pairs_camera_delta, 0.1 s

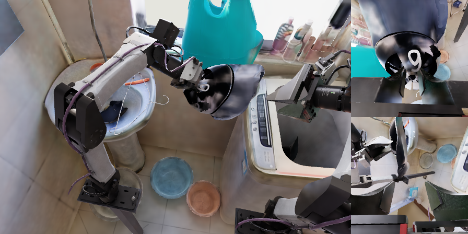R 280 -38 615, -62 -20 76, 64 43 64, 77. L 77 -104 735, 85 41 32, -42 91 -5, 28. Camera 1288, 0 -59 -80

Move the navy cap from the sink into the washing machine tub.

R: position x=-21 y=-12 z=+2 rotation rx=-3.8 ry=+4.7 rz=-1.1 grip=+1 | L: position x=-1 y=-1 z=-2 rotation rx=+0.4 ry=-0.4 rz=-0.2 grip=-28
